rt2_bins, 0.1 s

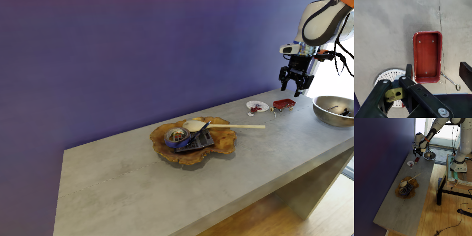R 528 -50 94, -1 1 -100, -98 20 1, 70. Camera 146 739 442, 74 -39 -54, -49 -87 -4

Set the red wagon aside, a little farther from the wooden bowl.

0 128 128 128 128 128 128 52
